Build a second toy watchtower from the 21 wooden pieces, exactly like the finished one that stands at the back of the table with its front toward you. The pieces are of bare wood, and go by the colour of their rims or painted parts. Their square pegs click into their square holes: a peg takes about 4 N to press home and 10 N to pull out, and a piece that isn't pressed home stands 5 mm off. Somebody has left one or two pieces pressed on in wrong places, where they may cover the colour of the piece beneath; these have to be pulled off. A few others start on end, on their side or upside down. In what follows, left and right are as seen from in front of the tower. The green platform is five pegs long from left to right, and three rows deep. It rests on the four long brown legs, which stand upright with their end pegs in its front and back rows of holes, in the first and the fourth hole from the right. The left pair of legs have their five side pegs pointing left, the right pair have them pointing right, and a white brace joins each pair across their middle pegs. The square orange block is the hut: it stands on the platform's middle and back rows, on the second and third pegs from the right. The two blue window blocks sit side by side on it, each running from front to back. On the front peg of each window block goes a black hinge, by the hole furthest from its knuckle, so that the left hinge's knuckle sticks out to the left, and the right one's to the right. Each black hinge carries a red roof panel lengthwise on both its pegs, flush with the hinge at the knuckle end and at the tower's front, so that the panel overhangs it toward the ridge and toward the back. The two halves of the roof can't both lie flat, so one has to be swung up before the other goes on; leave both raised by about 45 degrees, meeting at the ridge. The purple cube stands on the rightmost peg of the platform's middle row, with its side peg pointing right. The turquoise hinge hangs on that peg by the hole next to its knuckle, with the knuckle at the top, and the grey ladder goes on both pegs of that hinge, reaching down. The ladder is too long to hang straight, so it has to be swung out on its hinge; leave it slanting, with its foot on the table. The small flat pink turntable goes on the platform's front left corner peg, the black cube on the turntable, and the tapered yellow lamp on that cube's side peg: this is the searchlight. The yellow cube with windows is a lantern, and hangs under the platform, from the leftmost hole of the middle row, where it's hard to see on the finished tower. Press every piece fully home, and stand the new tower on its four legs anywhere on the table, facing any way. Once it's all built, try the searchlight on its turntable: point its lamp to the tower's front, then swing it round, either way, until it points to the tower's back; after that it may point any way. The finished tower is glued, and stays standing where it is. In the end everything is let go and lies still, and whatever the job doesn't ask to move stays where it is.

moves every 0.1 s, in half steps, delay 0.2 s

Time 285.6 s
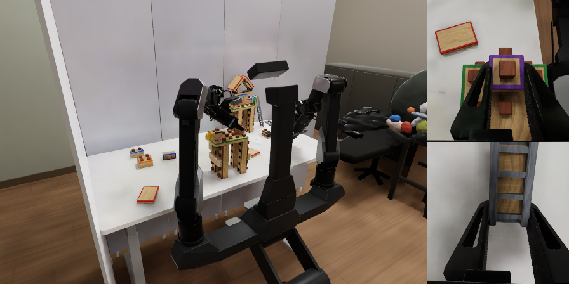C525 R606649579475585546588500548031 L532607516572560536544500410031

R512544456506504513490 L497504499
R512546456505504513490 L499504498
R510546456492504507490 L499504498
R509546459481504500490 L498504501
R505534471475502496490 L498504501
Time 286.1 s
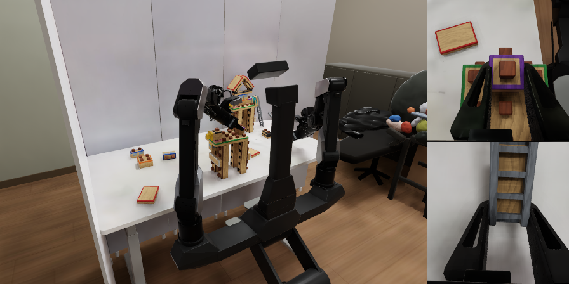C525 R606649578465567565588499548031 L532607516572560536544500410031

R502522482474500492490 L497504499
R501512491483500493490 L497504499
R502500499497502497490 L498504501
R503502497 L500504500
R503504497 L499504498
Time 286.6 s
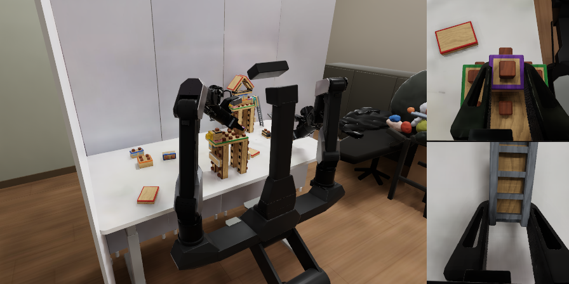C525 R606649578465570562588501548031 L532607516572560536544500410031

R502504495 L497504499
R502506495 L498504501
R501506496 L498504501
R501506496 L497504499
R501504497 L497504499
R501504497 L500504500
R501504497 L500504500
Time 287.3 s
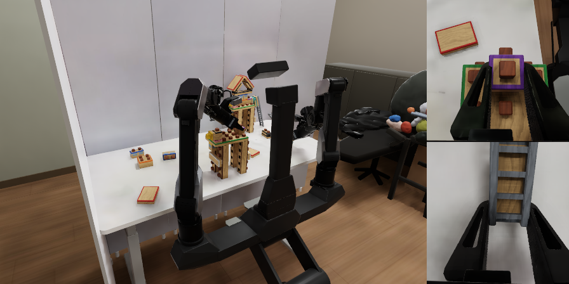C525 R607649578466570562588500548031 L532607516572560536544500410031

R501504497 L498504501
L497504499
L497504499
L498504501
L498504501
L497504499
R496476493494504500490 L497504499
R490450489490508501490 L500504500
R477434482487510506490 L500504500
R464422489492510509490 L497504499
R455420492493512511490 L497504499
R449428486487514513490 L498504501
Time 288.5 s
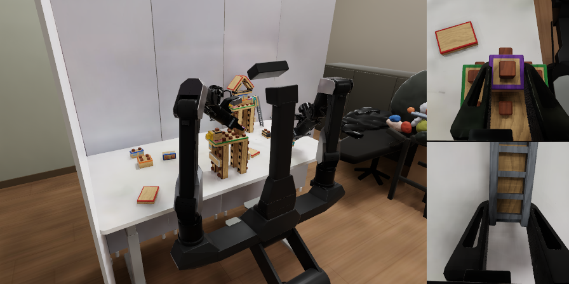C525 R606645572471580553592508538031 L532607516572560536544500410031

R447434482486516513490 L498504501
R447438480483516512490 L498504501
R444442479481514513490 L497504499
R444444479482514515490 L497504499
R446448478482516515490 L498504501
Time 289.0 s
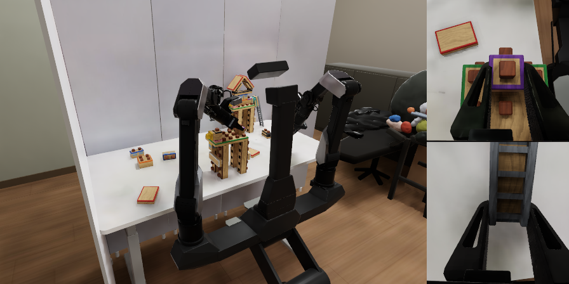C525 R598635565475588540597521516031 L532607516572560536544500410031

R447452476479516513490 L498504501
R447454476477516514490 L499504498
R445456476477516514490 L499504498
R445460476477516514490 L498504501
R445462474475516515490 L498504501
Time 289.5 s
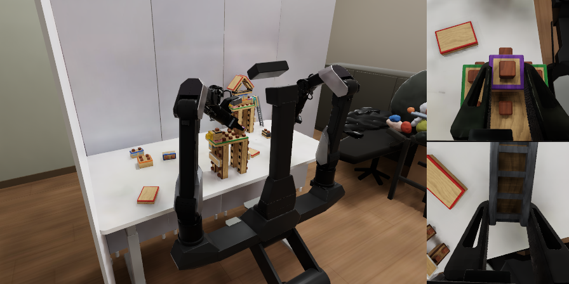C525 R589626557474593524595529490031 L532607516572560536544500410031

R447464474475516515490 L497504499
R449466473475516515490 L497504499
R449468473475518515490 L497504499
R449468473475518515490 L499504498
R448470471475518515490 L500504500
